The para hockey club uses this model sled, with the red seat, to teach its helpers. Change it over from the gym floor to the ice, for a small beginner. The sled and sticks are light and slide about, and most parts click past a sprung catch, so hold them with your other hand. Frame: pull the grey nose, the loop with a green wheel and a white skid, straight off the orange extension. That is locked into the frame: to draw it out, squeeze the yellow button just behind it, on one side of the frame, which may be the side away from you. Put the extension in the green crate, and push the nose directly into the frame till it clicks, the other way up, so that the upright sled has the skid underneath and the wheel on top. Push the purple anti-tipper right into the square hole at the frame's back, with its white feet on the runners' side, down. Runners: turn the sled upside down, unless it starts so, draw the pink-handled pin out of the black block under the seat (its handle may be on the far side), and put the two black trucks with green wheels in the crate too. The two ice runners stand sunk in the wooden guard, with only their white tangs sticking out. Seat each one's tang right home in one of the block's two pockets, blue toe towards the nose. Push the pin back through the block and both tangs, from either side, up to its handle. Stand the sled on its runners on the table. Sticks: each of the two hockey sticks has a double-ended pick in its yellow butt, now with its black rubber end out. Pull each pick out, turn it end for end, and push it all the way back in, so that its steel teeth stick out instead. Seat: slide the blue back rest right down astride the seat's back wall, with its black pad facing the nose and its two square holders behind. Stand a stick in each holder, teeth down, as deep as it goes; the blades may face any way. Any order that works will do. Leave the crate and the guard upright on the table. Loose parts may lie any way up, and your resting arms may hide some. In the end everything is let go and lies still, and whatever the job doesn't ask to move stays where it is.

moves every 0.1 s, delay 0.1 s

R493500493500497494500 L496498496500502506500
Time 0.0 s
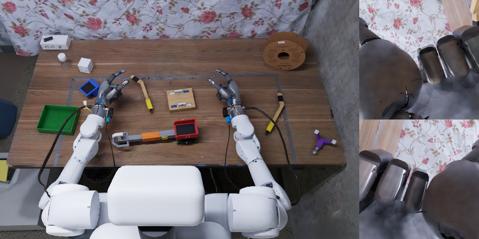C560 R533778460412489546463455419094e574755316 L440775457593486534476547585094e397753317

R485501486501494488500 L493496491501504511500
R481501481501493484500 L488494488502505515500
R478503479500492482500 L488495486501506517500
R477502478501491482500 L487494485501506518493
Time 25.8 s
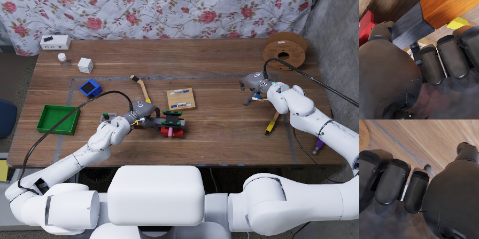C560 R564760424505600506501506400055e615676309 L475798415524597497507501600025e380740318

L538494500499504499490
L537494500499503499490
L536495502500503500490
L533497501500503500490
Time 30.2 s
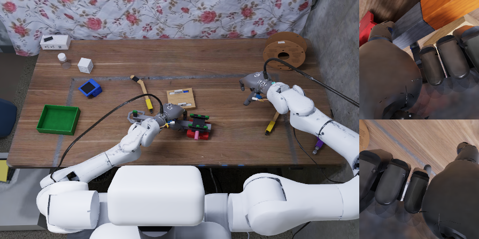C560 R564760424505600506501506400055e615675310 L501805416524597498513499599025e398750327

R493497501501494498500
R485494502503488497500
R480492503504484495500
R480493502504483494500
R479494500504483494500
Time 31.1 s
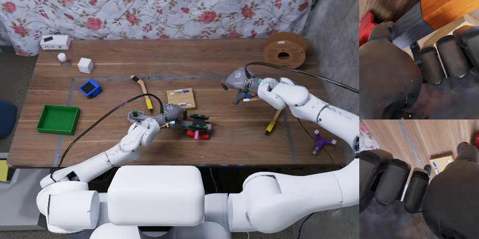C560 R547757423512597520547513413055e612665319 L501805416524597498513499599025e398750327

R478508491504483495500
R477511488504482494500
R477513486504482494500
R476517483503482494500e497504512
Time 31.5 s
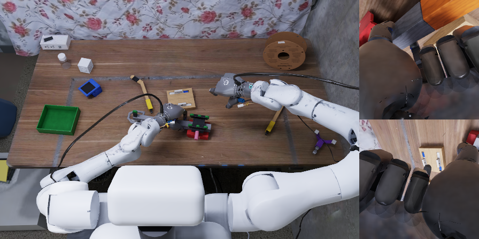C560 R538761419514594530568513428055e610664324 L501805416524597497513499599025e398750327

R476519482503482495500e497507512
R477521481504483496500
R478523479504484495500
R485516485502489496500
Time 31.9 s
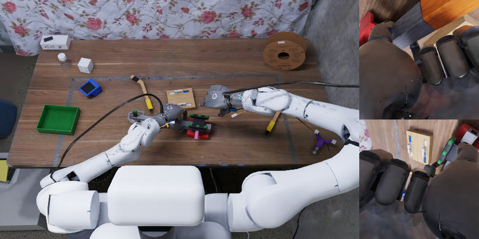C560 R530769412513591538584511447055e609666329 L501805416524597497513499599025e398750327

R486516485501490497500
R483520484503487497500e498510510
R484520482502488497500e499513508
R485520481502490497496
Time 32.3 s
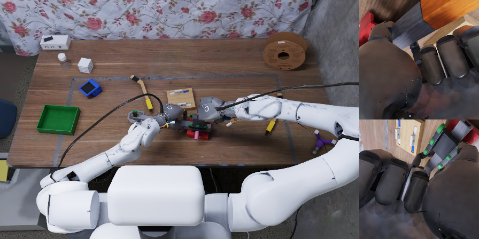C560 R524777405511590543592508461055e607667334 L501805416524597497513499599025e398750327

R485520483503490497500
R486520482502490497500
R489515487501492498500
R491511490501494499500
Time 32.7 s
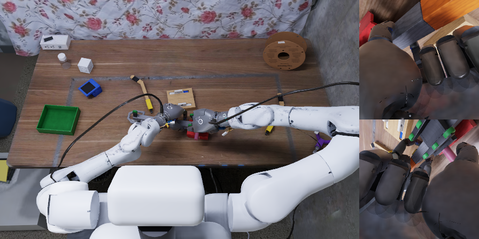C560 R519784399509588547596505473054e605670337 L501805416524597497513499599025e398750327

R493509492501495499500e500509503
R493508492501496499500e501509502
R494507494501497500500
R495506495501497500500
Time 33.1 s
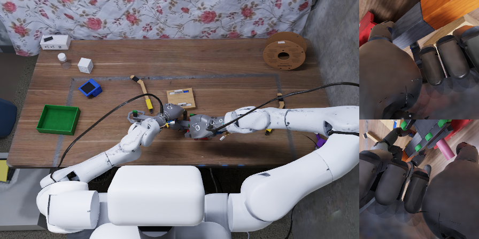C560 R517787396507587548598504479054e605672339 L501805416524597497513499599025e398750327

R496505496500497499500
R496504496500497499500
R496504496
R497504497501498500500
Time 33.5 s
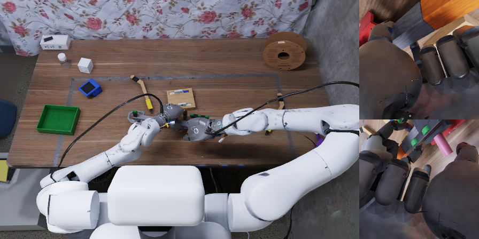C560 R516789395507587549598503482054e604673341 L501805416524597497513500599025e398750327

R498502498
hold
hold
hold
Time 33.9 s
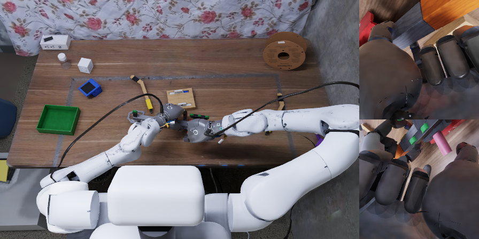C560 R515790394506587550599503484054e603674341 L501805416524597497513500599025e398750327

R499507503500500500490
R500513507500500500490
R501513508
R501508506
R500506505500500500492
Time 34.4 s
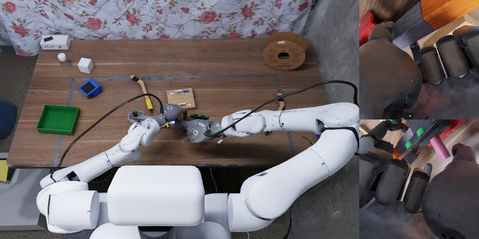C560 R515794396506587549599503483043e602675344 L501805416524597497513500599025e398750327

R500506506500500500491
R500506505
R500506505
R500506505
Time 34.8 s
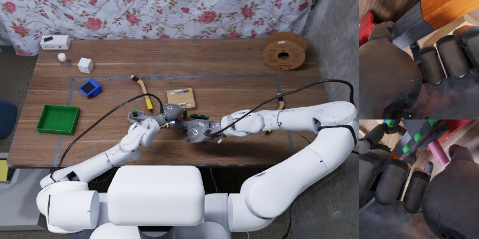C560 R516797398506587549599502484034e601677346 L501805416524597497513500599025e398750327

R500506505
R500504504
R500501502501500500466
R500499502501500500466
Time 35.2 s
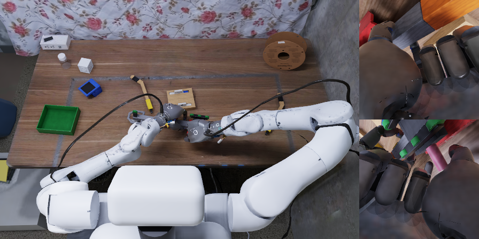C560 R516799399506587549599502484013e600678347 L501805416524597497513500599025e398750327

R499499501500500500490
R499499501500500500490
R500499501500500500490
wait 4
R499499495
R498499489
R496500480
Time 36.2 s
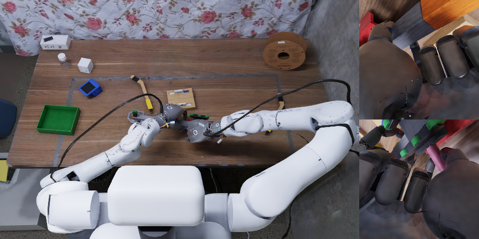C560 R516798398507586550599502483013e601678346 L501805416524597497513500599025e398750327

R493501472
R492501466 L498500502
R493500468 L498500502
R494500472 L499500502
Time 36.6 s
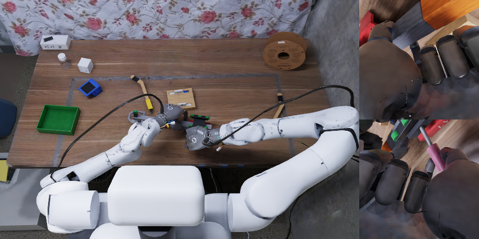C560 R514798388507586550599502483013e603679342 L502805416524597497513500599025e398750327

R496500481e508508488 L499500502
R498500486e508509488
R498501487
R497501488
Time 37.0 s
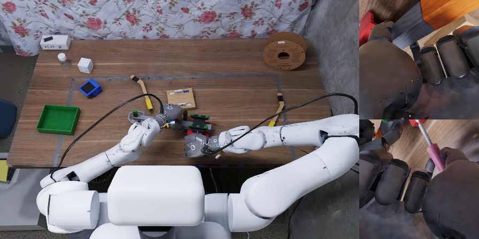C560 R513798382506586550599502484013e606680338 L501805416524597497513500599025e398750327

R498501489
R499501490
R499501490
R499501491
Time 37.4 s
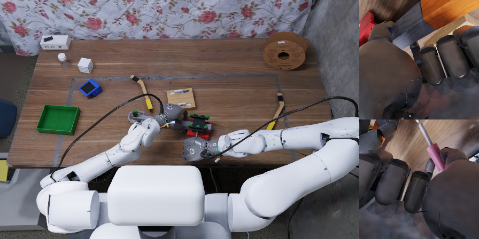C560 R512798378506587550599502484013e607681337 L501805416524597497513500599025e398750327

R499501492
R500501495e503505494
R501501497e503504495
hold
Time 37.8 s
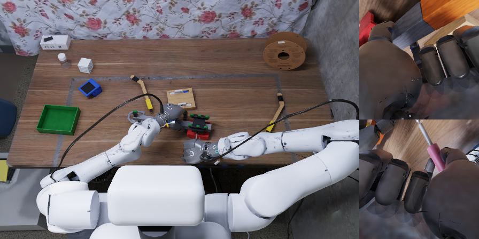C560 R512798377506587550599502484013e608682335 L501805416524597497513500599025e398750327

hold
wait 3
R489485502500500502490
R478470506500500504490
R469456511501500506490
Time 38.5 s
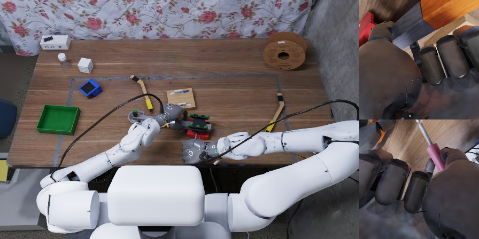C560 R508793377504587549598505483013e607681336 L501805416524597497513500599025e398750327

R466451512501500507490
R471462519501503507490
R479476527501507507490
R487487522500507505490
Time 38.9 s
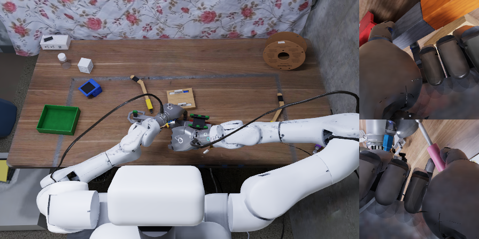C560 R496778384498587550596515478013e607677337 L501805416524597497513500599025e398750327

R507499516500508502490
R524506515499510500490
R534511516499512499490
R522506511499507499490
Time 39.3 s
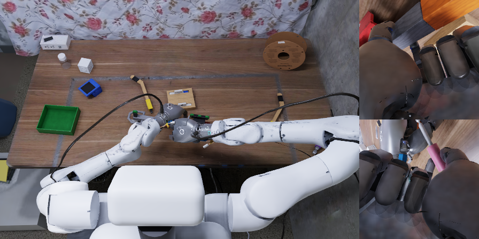C560 R503779390503587549593516466013e608679335 L501805416524597497513500599025e398750327

R521510506499506499490
R526514505500507498490
R533520505499508497490
R523514503499505498490e502499494
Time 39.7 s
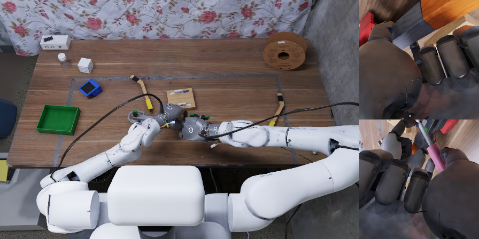C560 R513784393510587548590513458013e610681330 L501805416524597497513500599025e398750327

R522517501499504498490e501499497
R524521500499504497490
R529526499499505496490
R520518499499504498490
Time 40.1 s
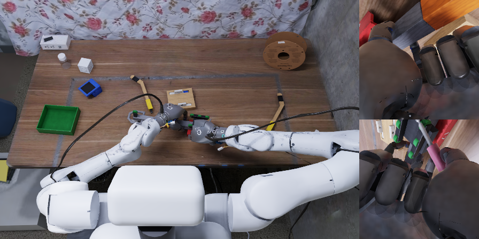C560 R522792393516587546588509453013e611682327 L501805416524597497513500599025e398750327

R521519499499504498490
R525521500499504497490
R529526498499505496490
R520518499499504498490
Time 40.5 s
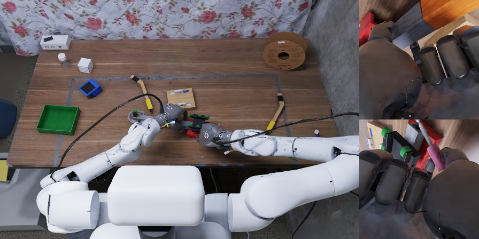C560 R531800393522587544585505448013e612684325 L501805416524597497513500599025e398750327

R516518498499503498490
R515519499500503498490
R514519499
R510513499499501499490
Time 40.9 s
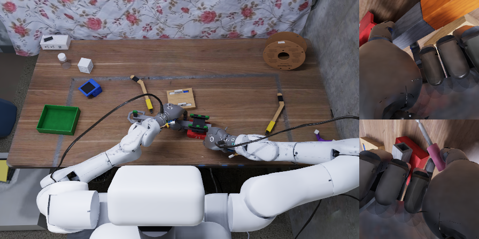C560 R537807392525587543583503445013e612687325 L501805416524597497513500599025e398750327

R506512500
R502511501
R501510500
R501508501
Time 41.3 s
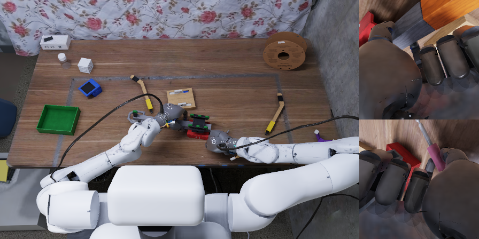C560 R539811392526587542583502444013e611688327 L501805416524597497513500599025e398750327

R501508502
R501507502
R501507501
R500503501500501500517
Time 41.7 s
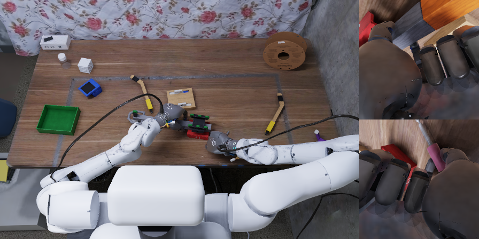C560 R539814392526587542583502444013e610689329 L501805416524597497513500599025e398750327

R500500501500501500517
R501500500500500500512
R502501498
R502502498
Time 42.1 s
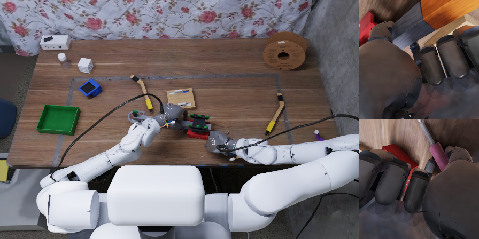C560 R539814393526587543583503444024e610689329 L501805416524597497513500599025e398750327

R502502498
R501502499
R501502499
R501502499
R501501499
R501501499
R501501499
R499487494 L500500500501500499527
R496473490 L500500500501500499527
R492471495 L500500498500500500519
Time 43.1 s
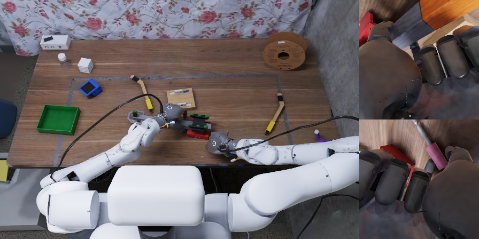C560 R539810389527587541583501444025e612688326 L500806417524597498512499599045e398750327

R496469506501500500500 L502499498
R502466512501500498500 L503498499
R502461517 L502499499
R507455523501499498500 L498483499
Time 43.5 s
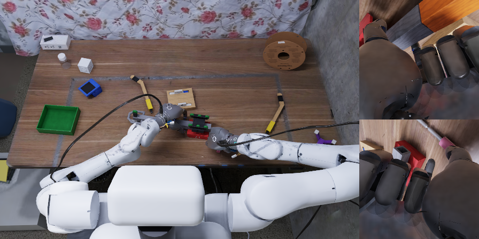C560 R540798391529587541583499444025e614684318 L501805417524597498512499599047e397749327

R512449531501499497500 L495468499
R515444540502500498500e501489494 L499454500502499502500
R517445541e500486500 L505449498503499504500
R515453537503500500510 L519461491503499505500
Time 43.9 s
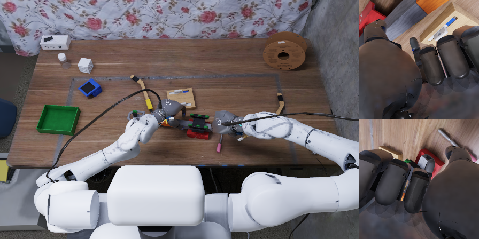C560 R546780402531587539583495445025e614679315 L500791415520598499511499599047e398748330

R512462531503500500510 L527478487503498507500
R511468526502500500505 L532488482502499508500
R508476520 L525492486501500505500
R508476521502500501514 L522497488501500505500
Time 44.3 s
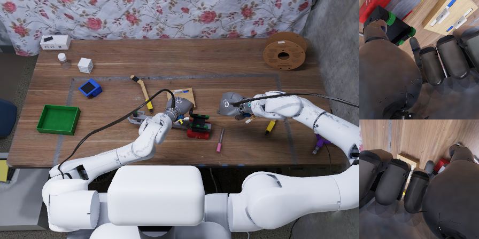C560 R551768412531586541583496444034e614673317 L509784410510599503509496600047e406748336

R509475522501500503514 L519500490502499507500
R511472526502500502507e495479510 L522501488501500506500
R509477521502500501500e495480509 L518501491501499505500
R507482516502500501511 L509501496
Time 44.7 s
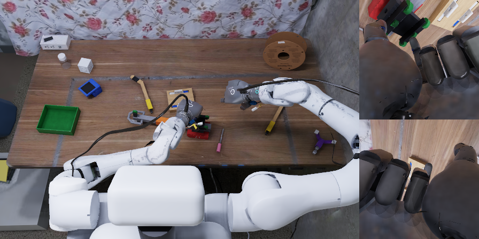C560 R554760420529586541583499444047e612668320 L515784407501600506507494600047e414749339

R506487512501500501511 L504501498
R504488511501500501506
R502488510
R501490508501500501500
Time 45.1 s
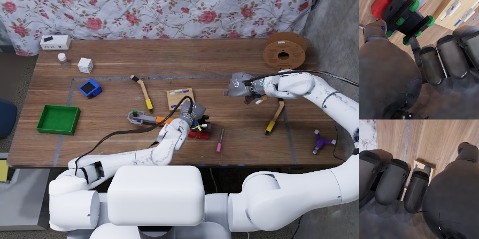C560 R557756423528587541583500444057e611665322 L517784406500600506507494600047e417749340

R501491507
R501492507e497491504
R501492507501500501500e496490504
R502492508
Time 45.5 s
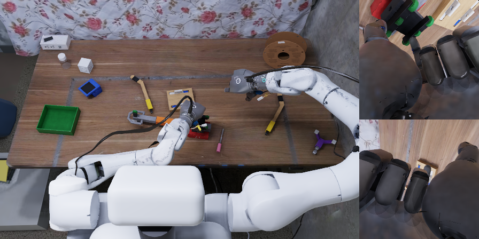C560 R558754425527587541583501444057e610663323 L516784407500600506507494600047e417749340

R501494506
R499496503
R498497502
R498497502
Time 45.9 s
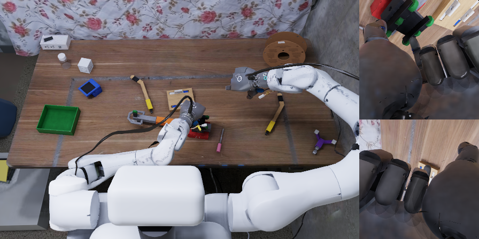C560 R558753426527587541583501444057e610662324 L516784407500600506507494600047e417749340

R498497502
R498497501
R498497501
R498498501
R499498501
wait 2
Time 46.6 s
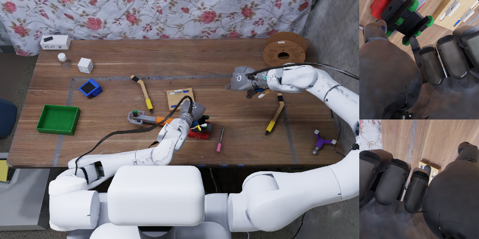C560 R558753426527587542583502444058e610661324 L516784407500600506507494600047e417749340

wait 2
L501507500500500500492
L501514501500500500492
L500517499
L500512498
L500510499499500500490
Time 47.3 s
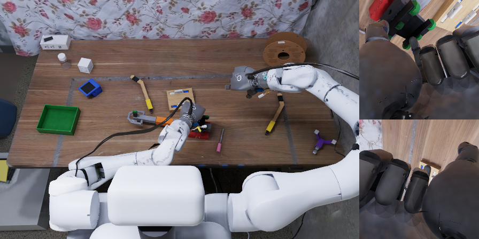C560 R558752426527587542583502444058e610661324 L517788407500600507507493600041e417750339

L501510499499500500490
L501510499
L501508499
L500509499
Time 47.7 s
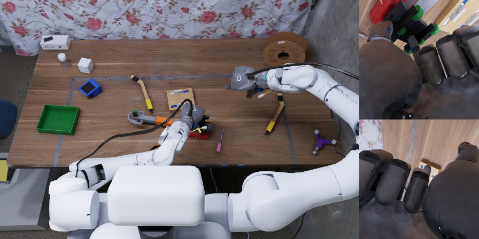C560 R558752426527587542583502444058e610661324 L517791408500600506506494600031e417751338

L500509500
L500506499500500500469
L500503499500500500469
L501501499500500500492
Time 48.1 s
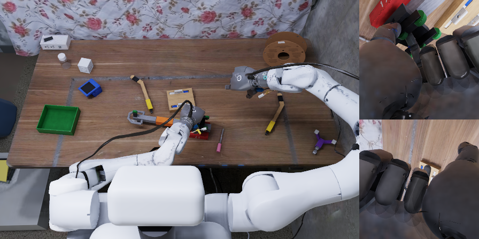C560 R558752426527587542583502444058e610661324 L517794408500600506506494600010e418751337

L501501499500500500492
L501501499500500500492
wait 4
L499484499
L499467499
L487466504499500499492
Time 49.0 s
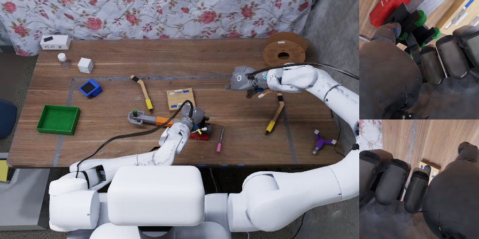C560 R558752426527587542583502444058e610661324 L517789406499600505507495600010e416750338

L473475507498500499492
L471485507
L470490507499499500492
L466498504496499501492
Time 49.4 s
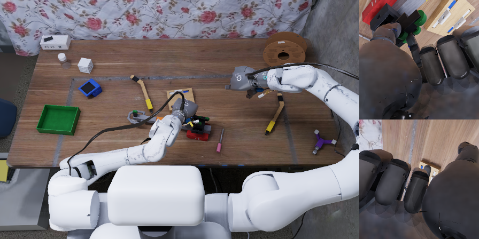C560 R558752426527587542583502444058e610661324 L507783407500600501507499600010e408747340

L460499506497498501492
L475498505
L475499505499499500492
L469501502497500500492
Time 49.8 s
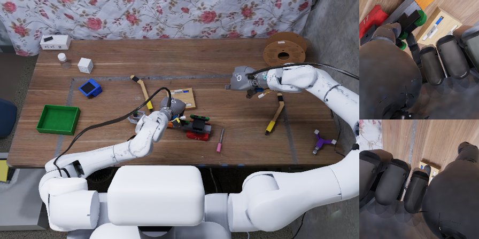C560 R558752426527587542583502444058e610661324 L496784408500600496506504600010e399744337

L460500506497499501492
L474498506
L474497506499499501492
L469500502497499501492
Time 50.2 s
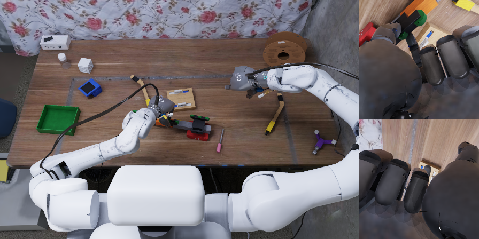C560 R558752426527587542583502444058e610661324 L484785408499600491505509599010e390740334

L460500506497498501492
L474498505
L473497506499499501492
L469500503497500501492
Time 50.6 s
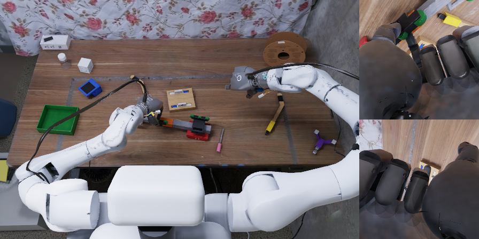C560 R558752426527587542583502444058e610661324 L473785409499599486504514599010e382735331

L459500507497499502492
L473498507
L472499507500499501492
L468501503497499500492
